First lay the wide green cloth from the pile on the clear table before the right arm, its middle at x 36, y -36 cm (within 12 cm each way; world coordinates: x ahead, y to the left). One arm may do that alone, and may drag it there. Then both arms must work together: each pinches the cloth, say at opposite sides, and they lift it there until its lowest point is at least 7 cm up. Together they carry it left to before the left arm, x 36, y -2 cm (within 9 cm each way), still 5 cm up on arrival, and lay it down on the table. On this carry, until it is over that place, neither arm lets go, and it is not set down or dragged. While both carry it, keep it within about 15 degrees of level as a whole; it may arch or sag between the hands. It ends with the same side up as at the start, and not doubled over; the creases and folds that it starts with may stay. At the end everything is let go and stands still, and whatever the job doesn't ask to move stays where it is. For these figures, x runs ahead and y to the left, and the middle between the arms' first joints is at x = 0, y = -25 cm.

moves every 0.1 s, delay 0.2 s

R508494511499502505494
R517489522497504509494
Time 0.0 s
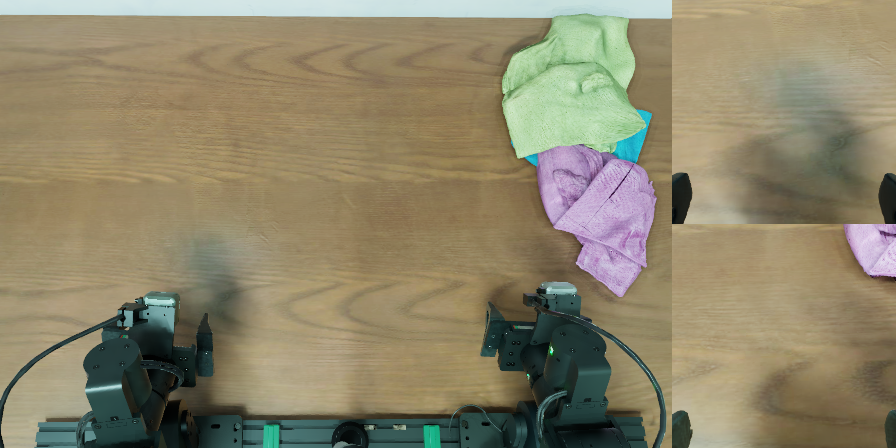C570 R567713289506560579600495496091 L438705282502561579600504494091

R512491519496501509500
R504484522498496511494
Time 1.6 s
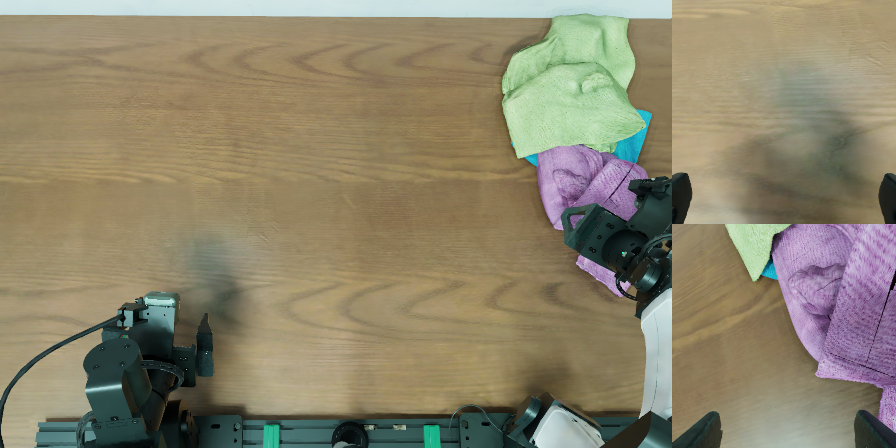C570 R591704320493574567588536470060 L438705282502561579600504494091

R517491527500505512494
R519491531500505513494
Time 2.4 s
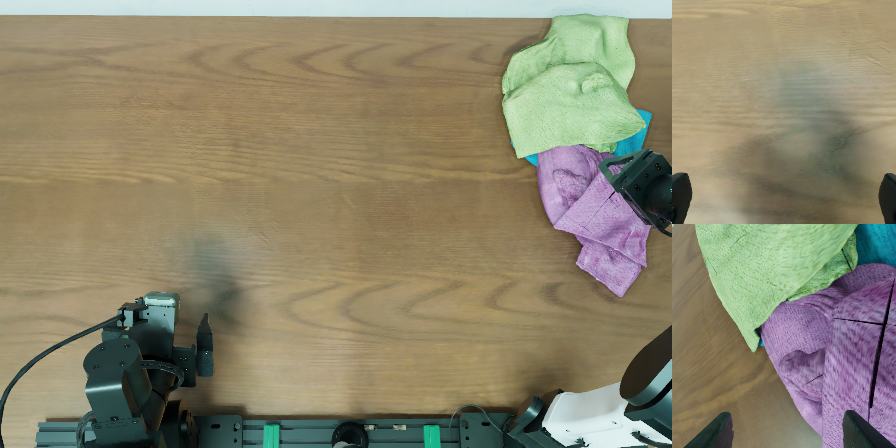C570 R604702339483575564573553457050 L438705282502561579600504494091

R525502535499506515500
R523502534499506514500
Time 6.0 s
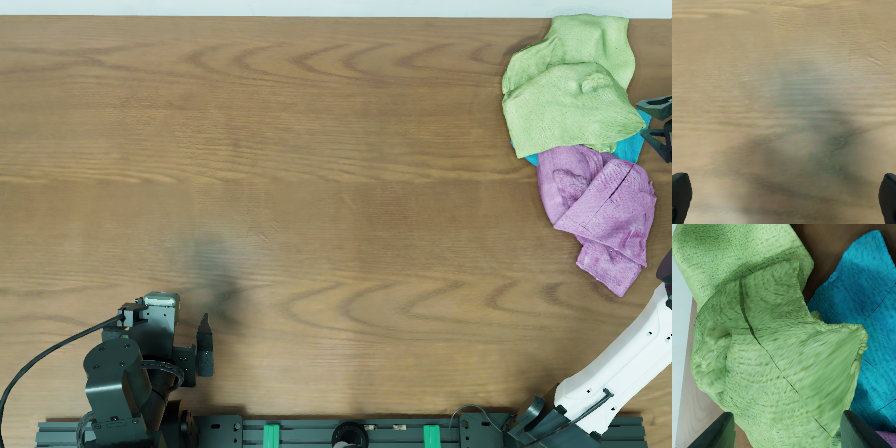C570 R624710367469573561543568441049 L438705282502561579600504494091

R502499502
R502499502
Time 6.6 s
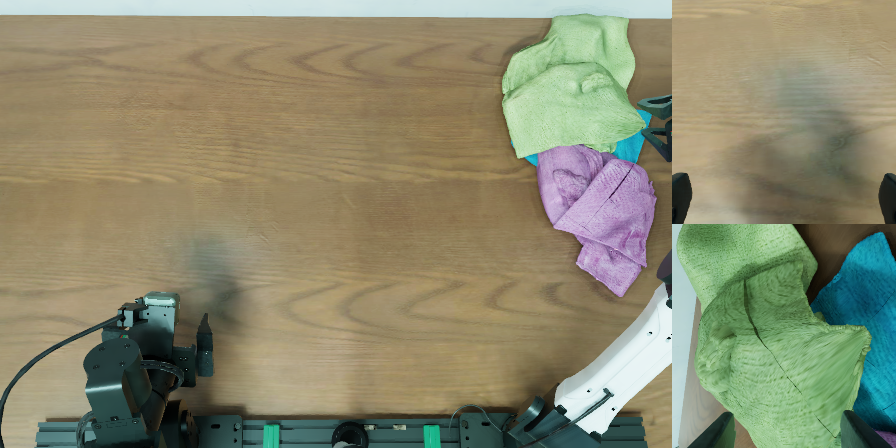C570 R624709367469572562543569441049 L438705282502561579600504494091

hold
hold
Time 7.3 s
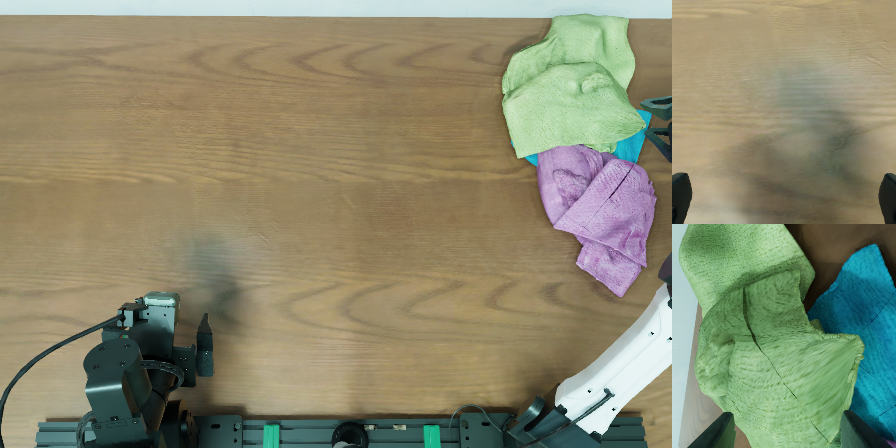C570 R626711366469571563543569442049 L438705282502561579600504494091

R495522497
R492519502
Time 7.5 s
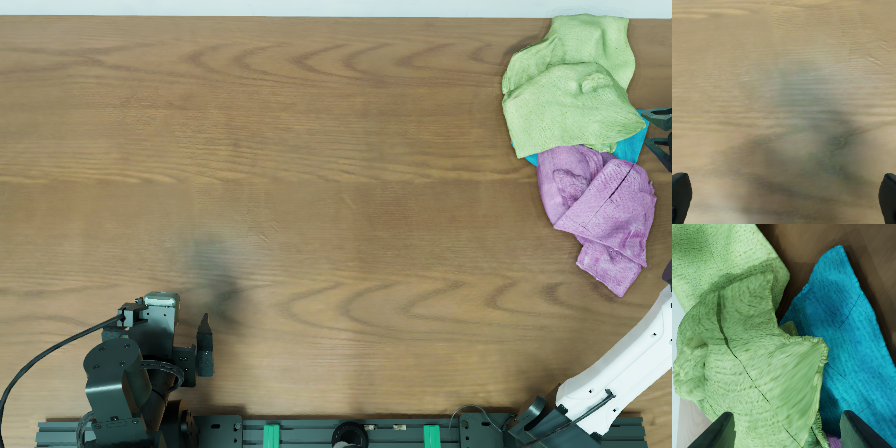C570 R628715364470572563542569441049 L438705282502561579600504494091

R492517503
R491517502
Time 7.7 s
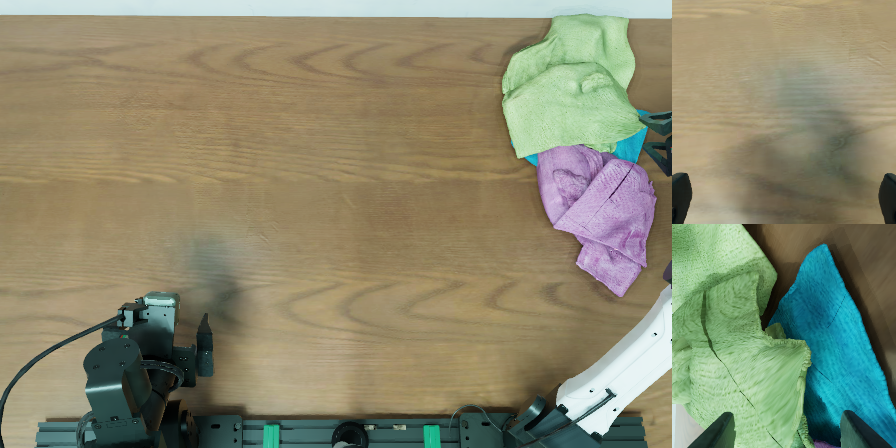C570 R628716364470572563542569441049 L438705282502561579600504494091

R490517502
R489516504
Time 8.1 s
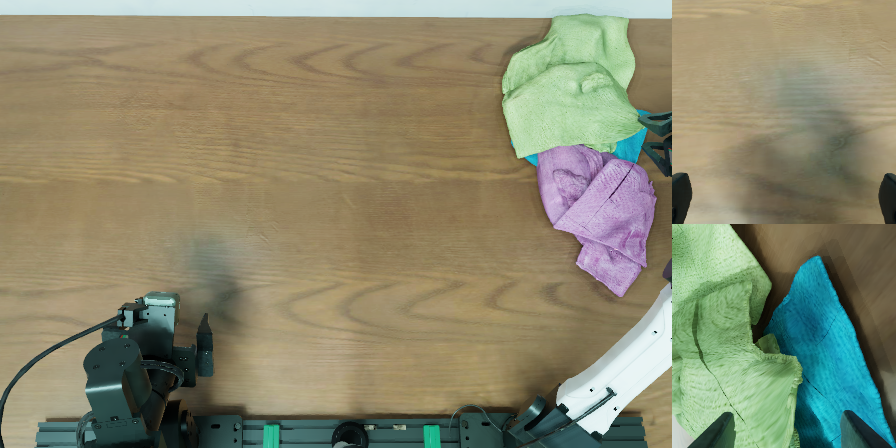C570 R629719365470571564543569442049 L438705282502561579600504494091

R488516504498499502500
R489514502497499502475
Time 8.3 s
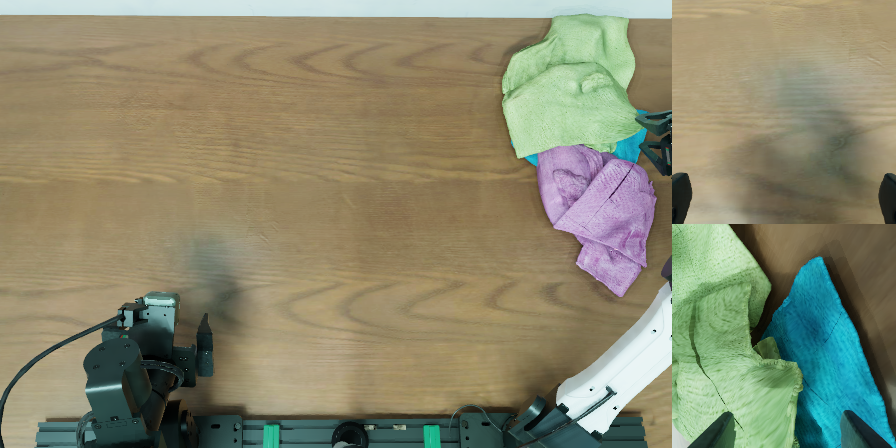C570 R628720366470571564543570442049 L438705282502561579600504494091

R490513500497499502475
R491510500498499501487
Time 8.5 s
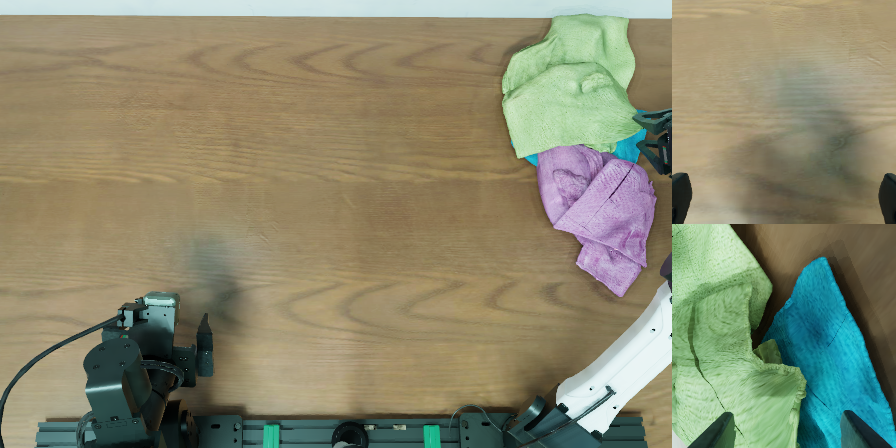C570 R628720367470571564542570442042 L438705282502561579600504494091

R492508500
R492508500
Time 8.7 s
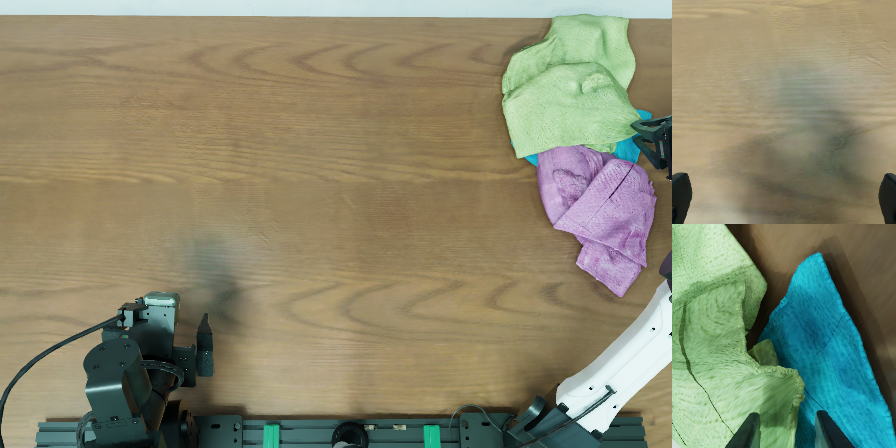C570 R627721367470571563542570442024 L438705282502561579600504494091

R492508500
R492508500498499501477
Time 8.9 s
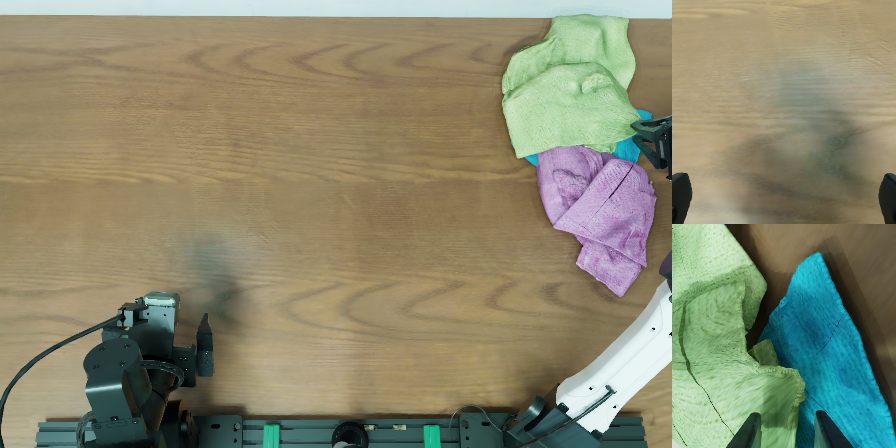C570 R627721367470571563542570442024 L438705282502561579600504494091

R492508500498499501477
R493508499498499501491
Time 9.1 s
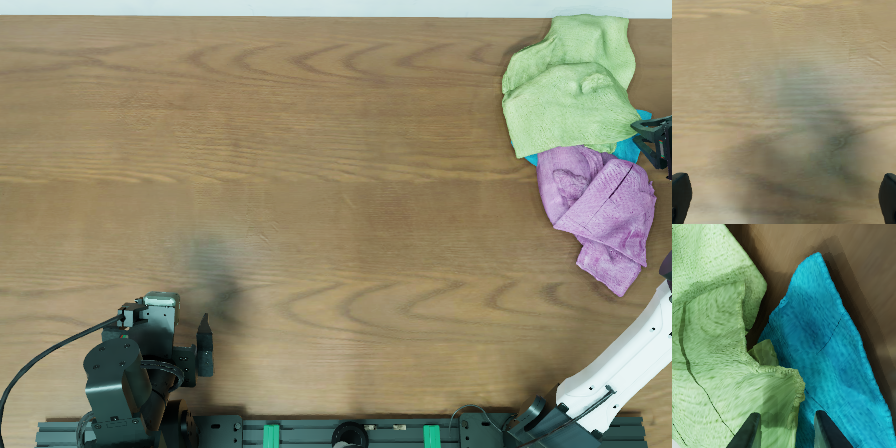C570 R627721367470571563542570442017 L438705282502561579600504494091

R494508499498499501491
R494508499498499500491
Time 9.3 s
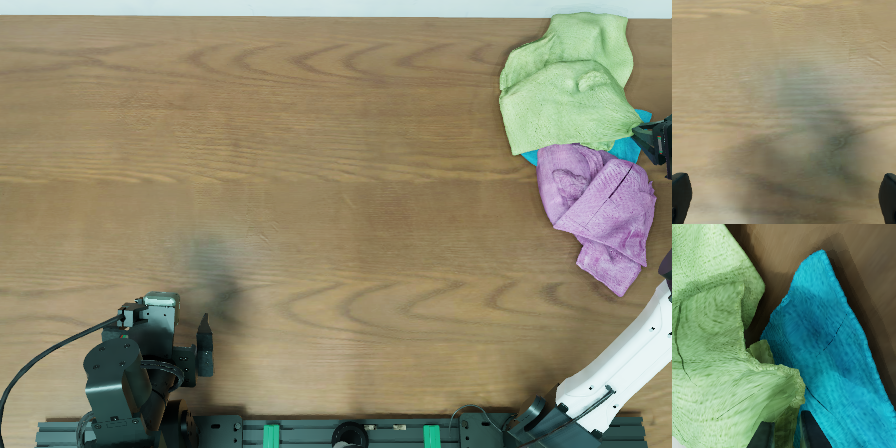C570 R627721367469571563542570442010 L438705282502561579600504494091

R494508499
R494507499
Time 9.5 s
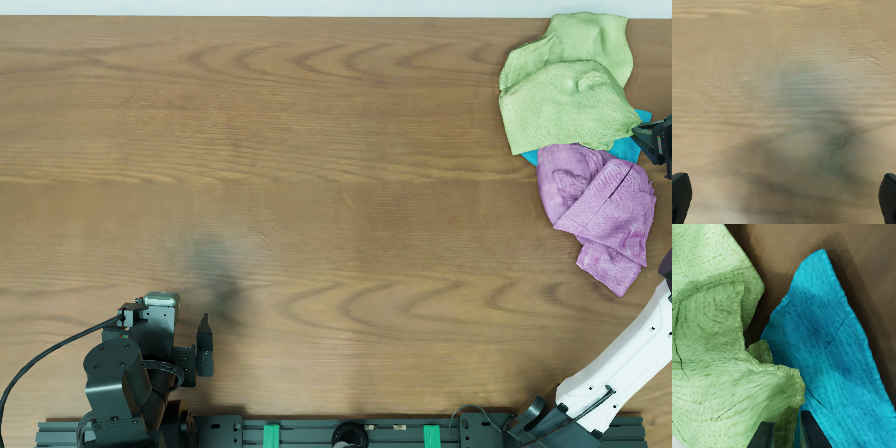C570 R626721367469571563542570442010 L438705282502561579600504494091

R495507498
R495507498
R495507498
R495507498
R495507498
R495507498
R496506499
R498504500
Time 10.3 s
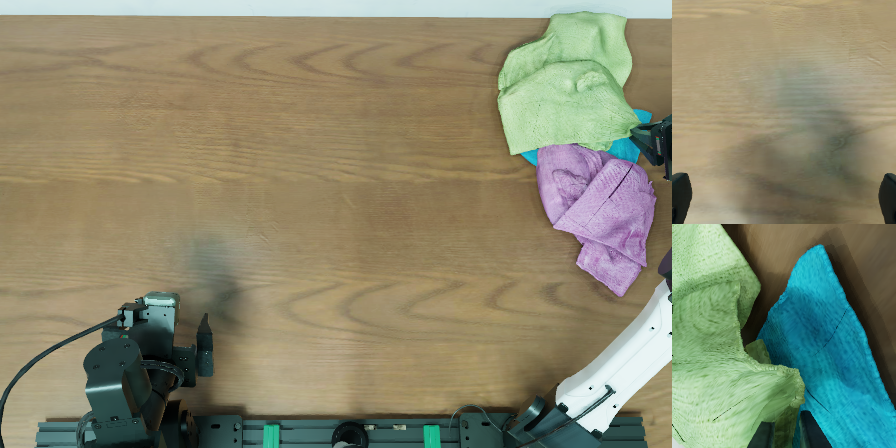C570 R626722367469571563542570442010 L438705282502561579600504494091

R499503500
R500503500
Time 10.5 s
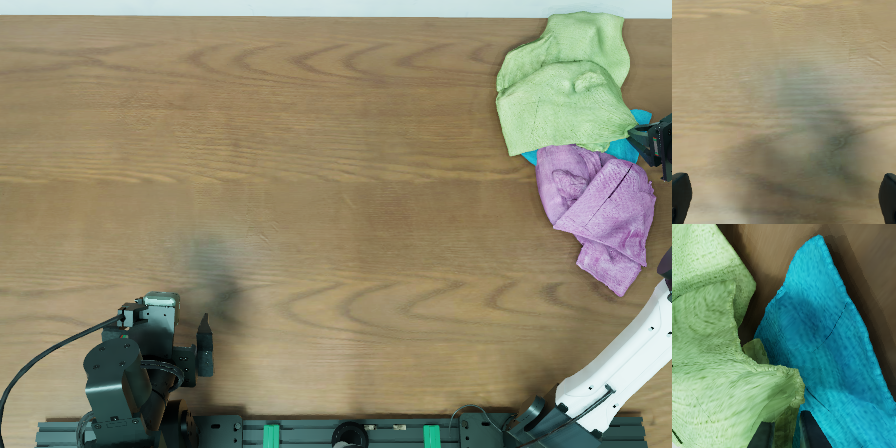C570 R625723367468572562542570441010 L438705282502561579600504494091

R500503499
R500503499
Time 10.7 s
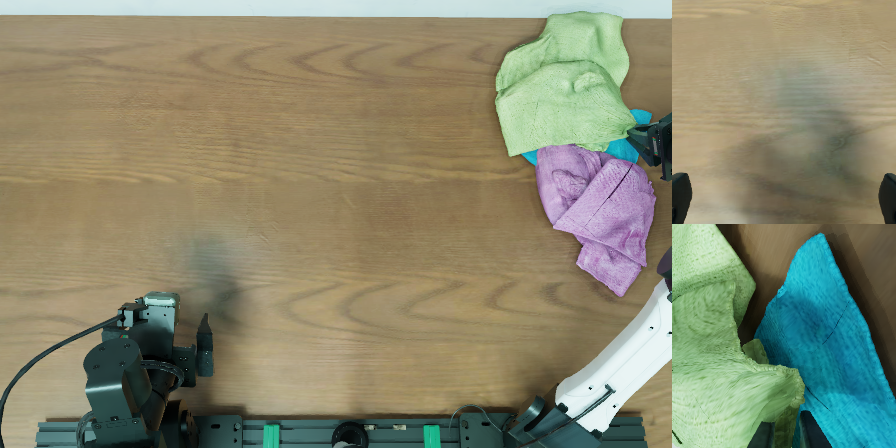C570 R625723367468572562542569441010 L438705282502561579600504494091

R501502500
R501501500
hold
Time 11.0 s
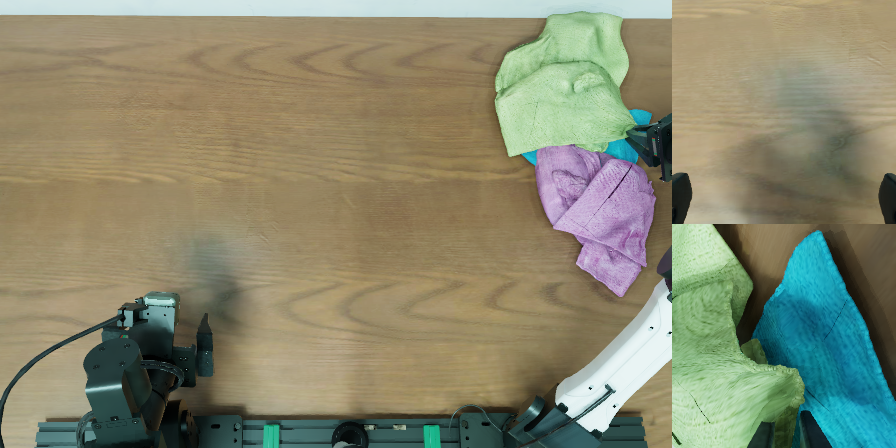C570 R625723367468572562542569441010 L438705282502561579600504494091

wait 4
R501489500
R500477500
R499462502 L501500501
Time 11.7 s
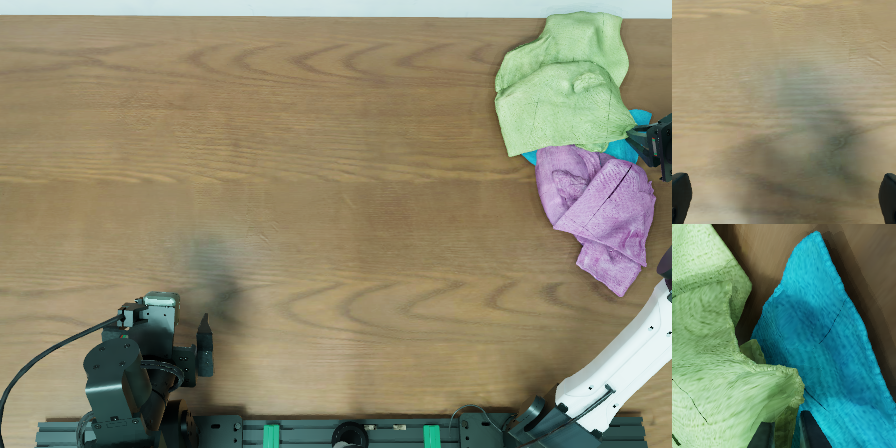C570 R625723367468572562542569441010 L438705282502561579600504494091

R500446505504499498491 L502500502499501499500
R502444508506499496491 L502500503
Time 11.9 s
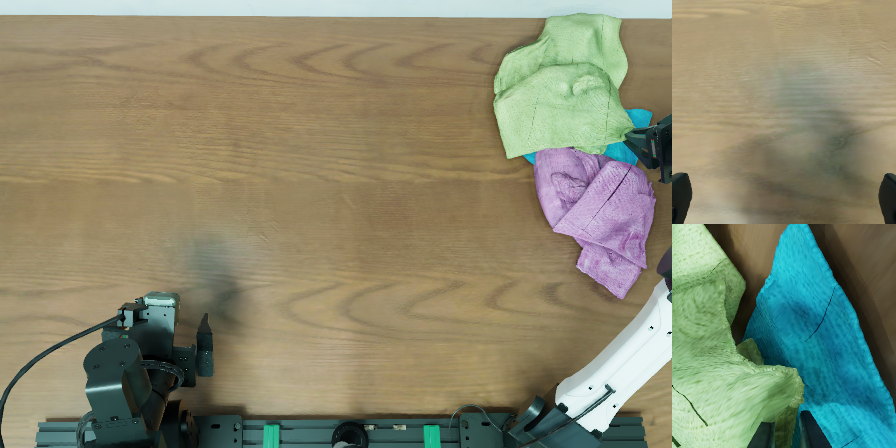C570 R624723365467573559540568438010 L438705282502561579600504494091

R494438507507498495491 L505500505497501498500
R484434505508496495491 L507499508497501497500
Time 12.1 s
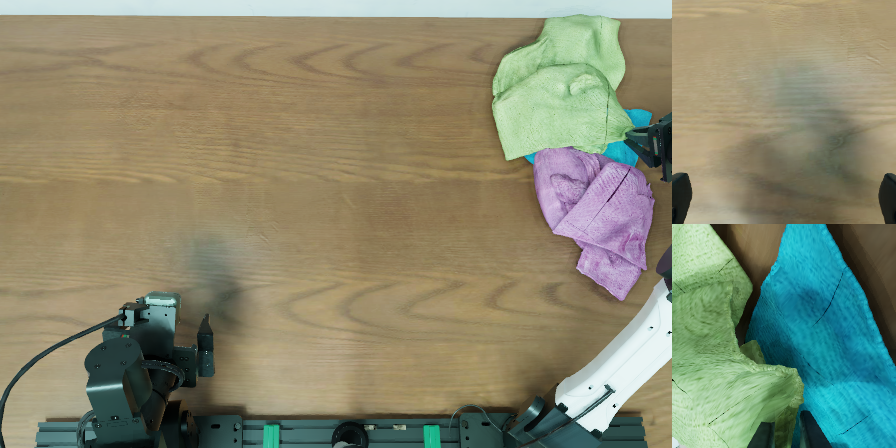C570 R623721365465574557539567437010 L439705282503562579600504494091

R484438506508496495491 L506499507497500497500
R477446504508494495491 L505498507497499496495
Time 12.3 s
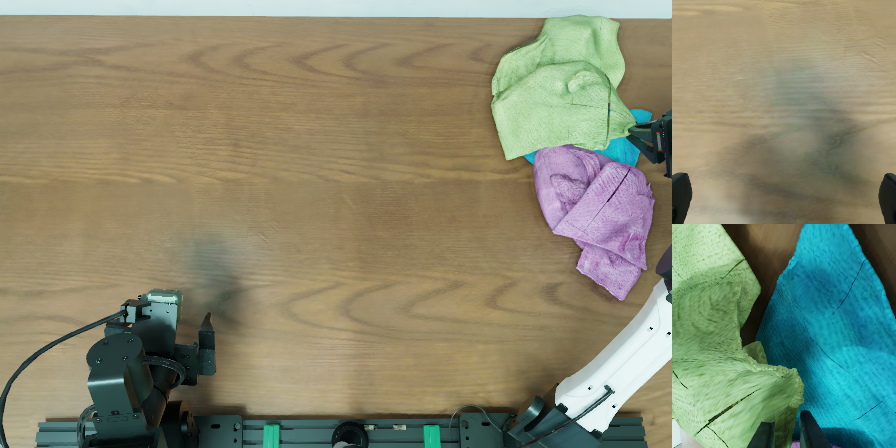C570 R622717365465574557539567437010 L440706283505563577600503492091

R469457500507492496491 L507496509497500495495
R464464497506491497491 L508495510497501495500
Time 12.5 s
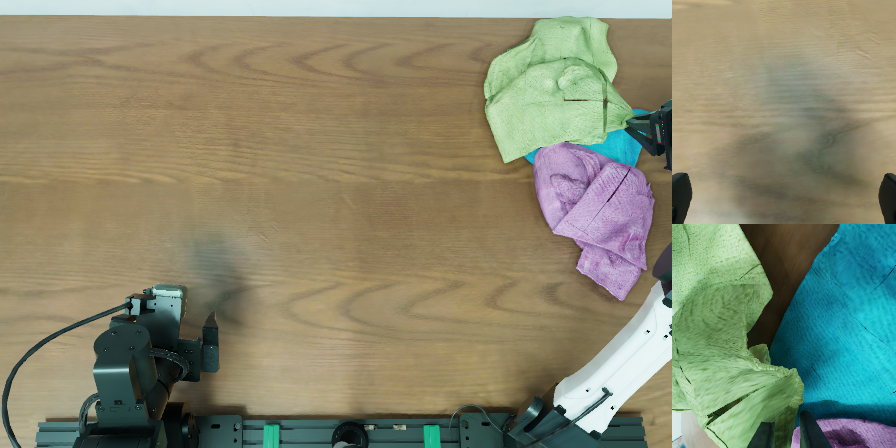C570 R618711366464574557542567439010 L441707283506565575600501491090

R459470494505489498491 L510493510497502495500
R457473492505488499491 L512490511498503495500
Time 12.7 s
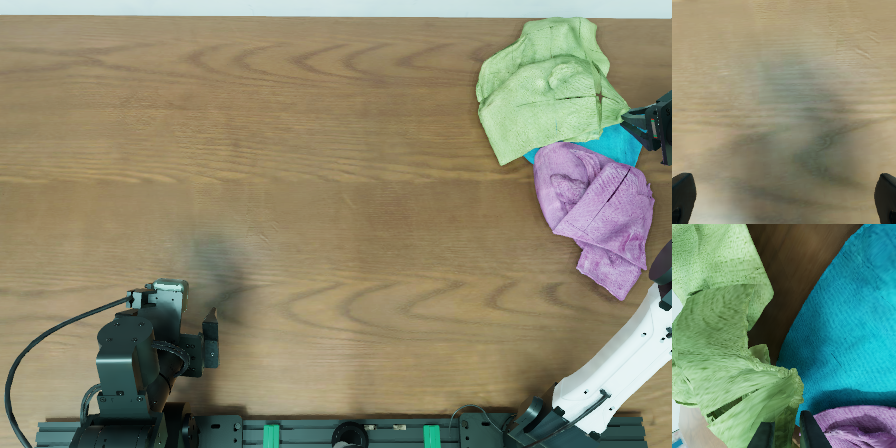C570 R615709366464574557544568441010 L441707284507567574600499491087

R456474491505488499491 L514488513499503494500
R469474493506491499491 L511485511501502495500
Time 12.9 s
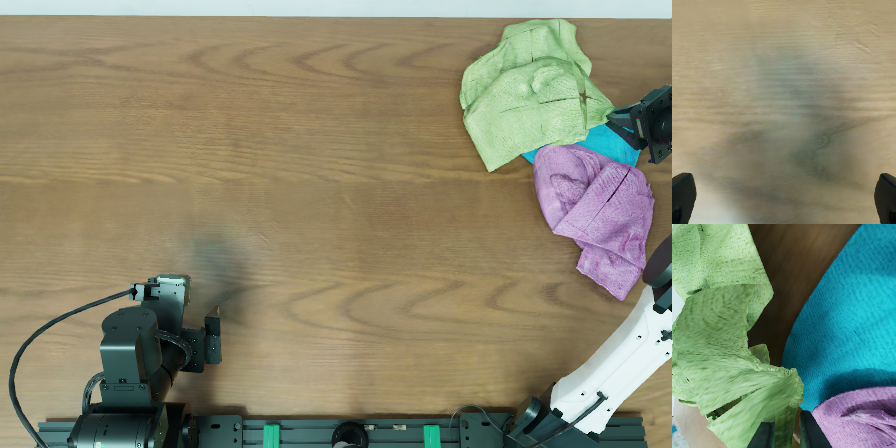C570 R607707365460574554549567444010 L442709285508571570600497491087

R469474489506490499491 L513485512501503494494
R467476484506488500491 L515484514500503493494
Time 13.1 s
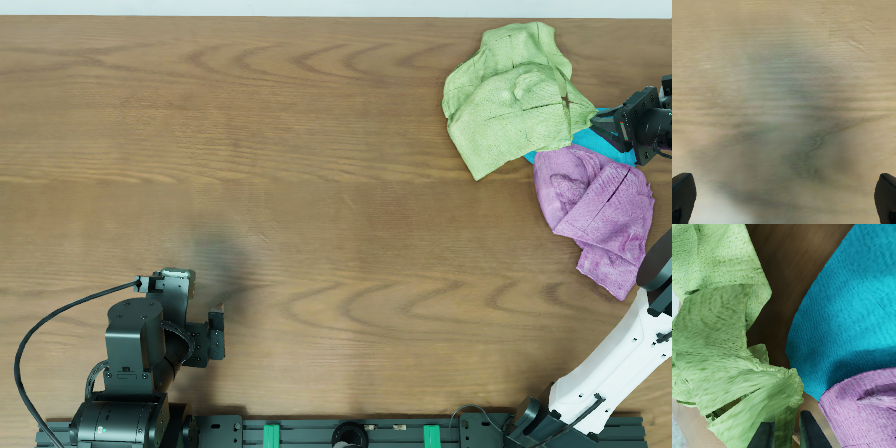C570 R600708363457574551552567446010 L444710287510573568599495490087

R461477481507486500491 L517484516498504492500
R459477478507484501491 L519485517497504491495
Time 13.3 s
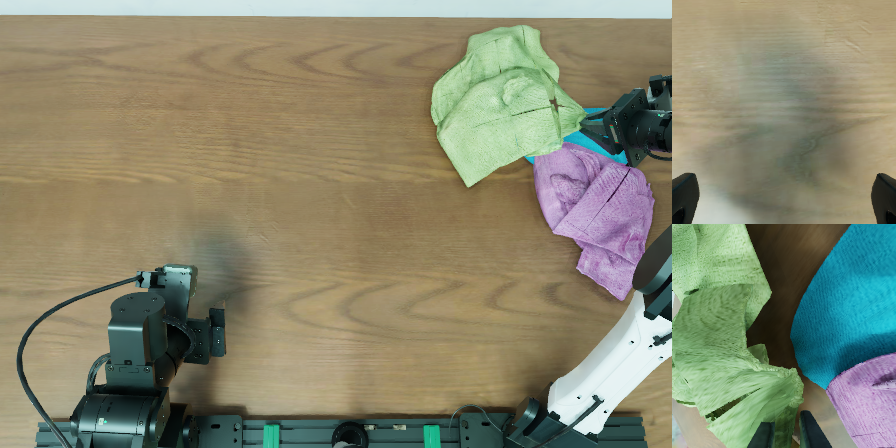C570 R596708361455575549554566449010 L445710288512574566599493490082

R461478474507483501491 L520485518498505491495
R463479472508483501491 L521485519498505490500
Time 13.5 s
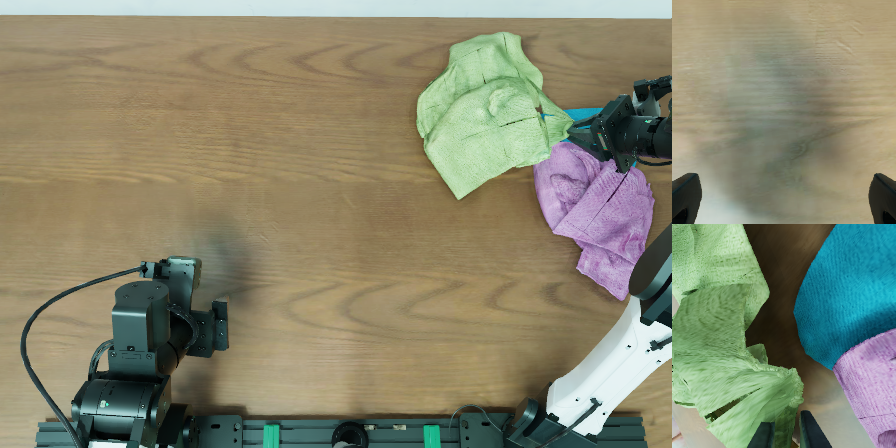C570 R590708358452575545558566452010 L446710289515576563599490489080

R474479482509487500491 L517484515500504492500
R473479481509487501491 L517484515499504492500
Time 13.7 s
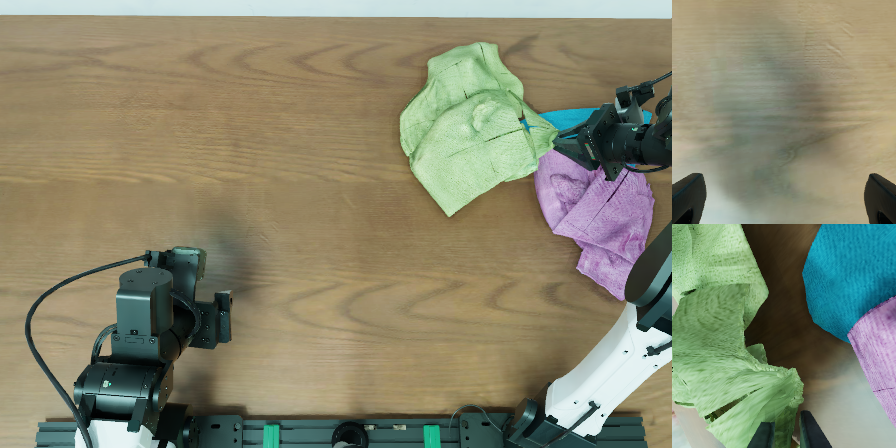C570 R584709353448575541561566457010 L449710292518578560598486488077

R471481477508486501491 L519484517499505491500
R465483471507484502491 L521484521498505491500
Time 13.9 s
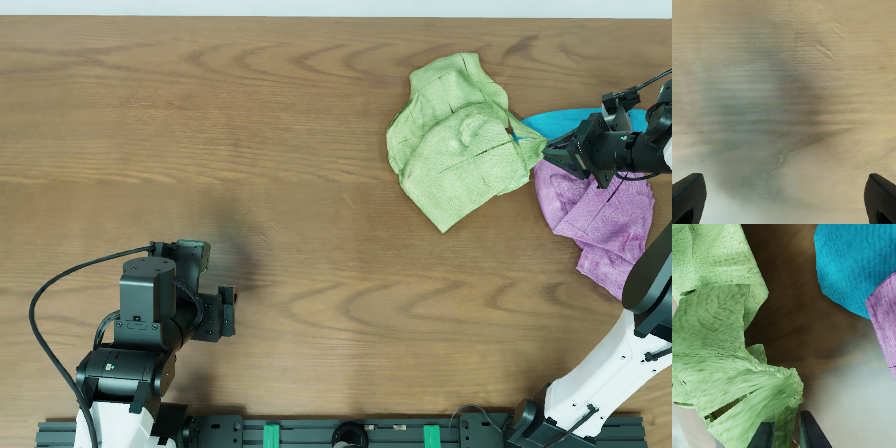C570 R580709349445575538564567462010 L450711293521579557598483487077

R473481481508487501491 L518485517500504492500
R474483481508487501491 L519484517500504492492
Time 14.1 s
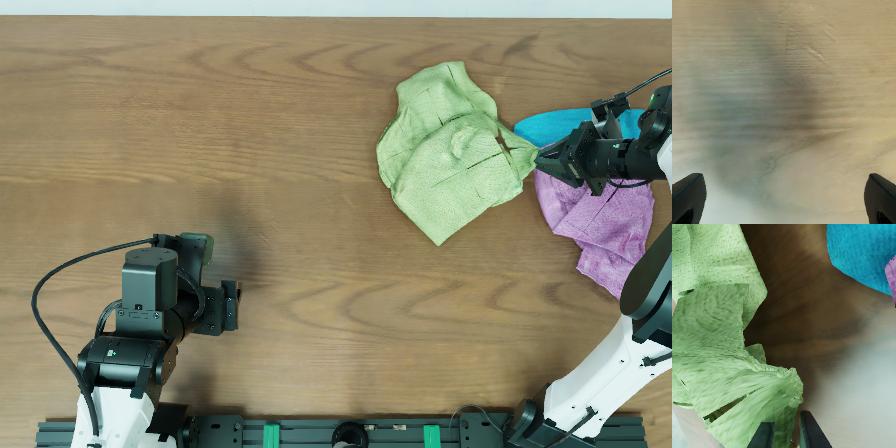C570 R575710344442574534566567466010 L452711295524581554597480487077

R472487478507487502491 L520484519499505491492
R468489474506486502491 L522483522498505490500
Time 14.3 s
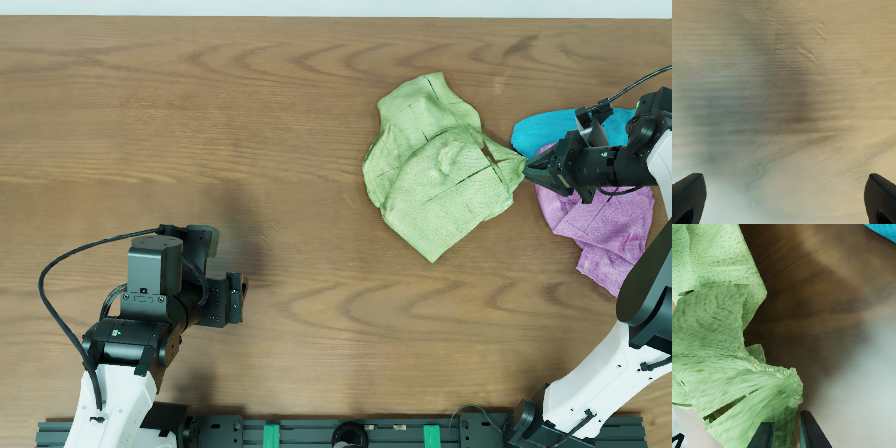C570 R571710341440574530569567471010 L454712296527582550596476486075

R469497476507487502491 L524484523496506489495
R472503478507488502491 L527485525496506488495
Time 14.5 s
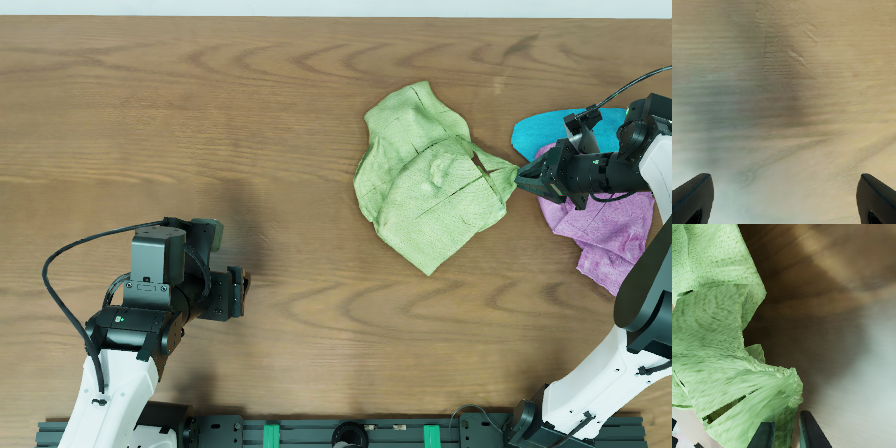C570 R567711336438574526570567476010 L456712298530583547595473486069

R479503484507491503491 L524485522497506489500
R483509490507493503491 L526485523496506488500
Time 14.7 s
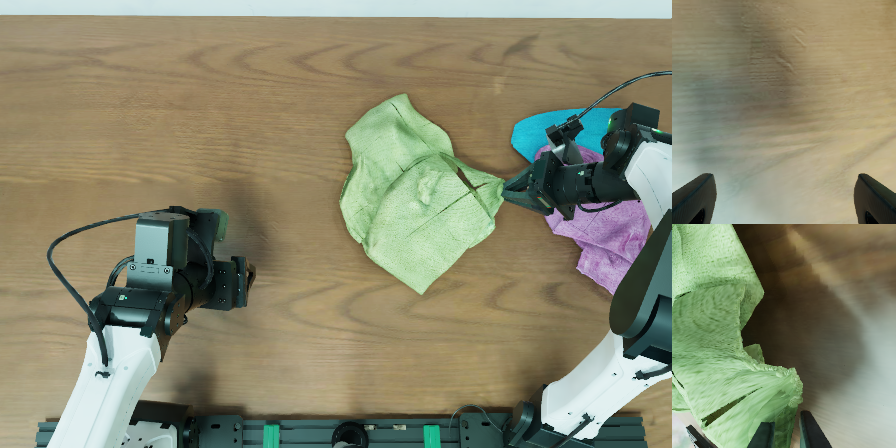C570 R562714331436574521572567480010 L458712301535584542594469486066

R486515493507495502491 L529485525495507487500
R489509495505497503491 L524486520496505489500
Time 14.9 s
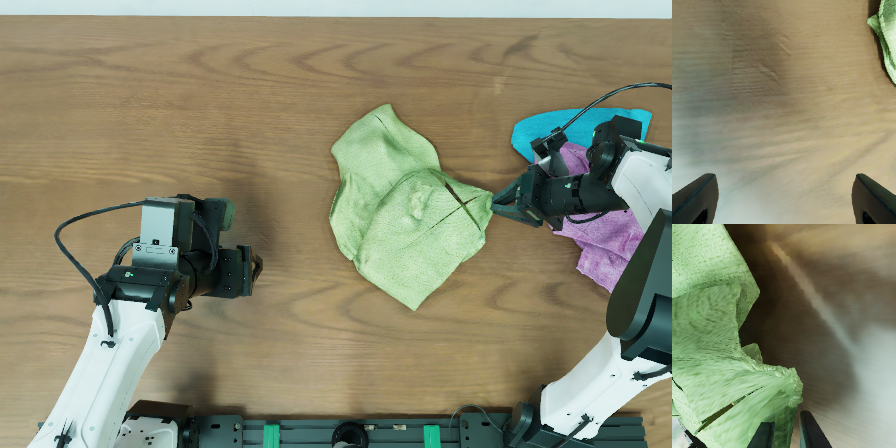C570 R559717328435574518572567484010 L461712303539584538592464485065

R491508495503498504514 L525488518495506489492
R493510498503499503500 L526487520494506488492
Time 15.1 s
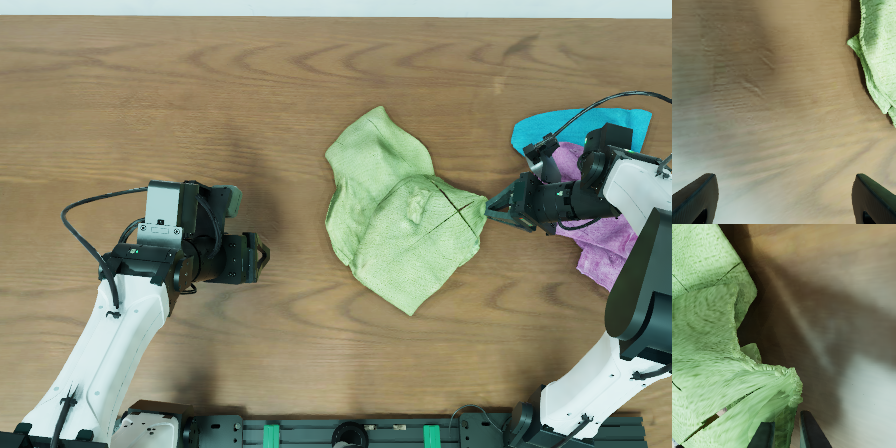C570 R557721327435574519573567488010 L464711307544584533590459485065

R493509498501499504523 L529488524493506488493
R494505497500499504513 L529489522493506488500
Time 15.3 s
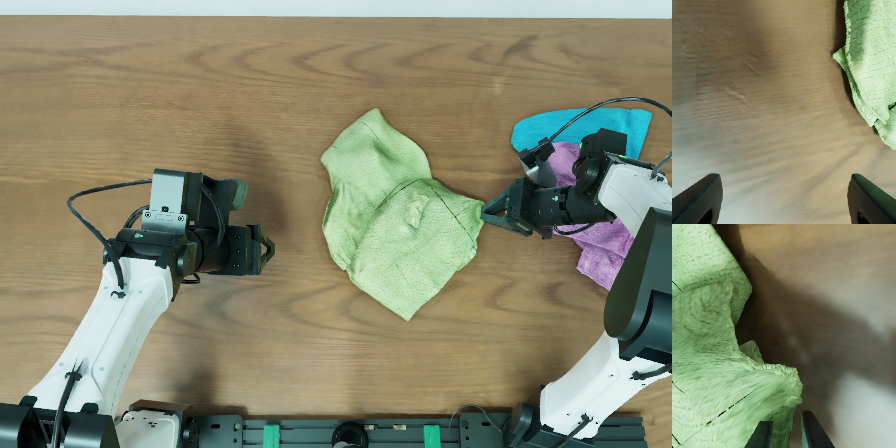C570 R557723326435574519573567490017 L466711309548583529588455485059

R497498500501500504518 L530489521493506488495
R498493501502500503512 L530490521494506488500
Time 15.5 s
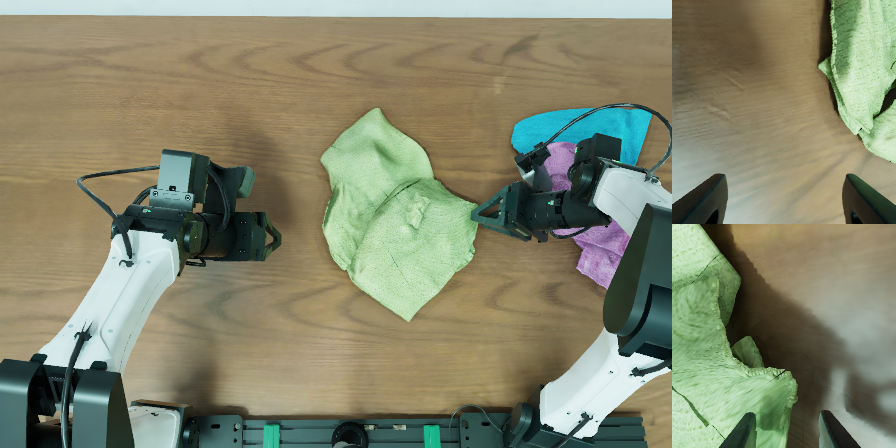C570 R556726325435574518573567490031 L470712313552582524586450485055

R503487500502500503506 L532495521495505490500
R507483499502500503500 L532498519497504491500
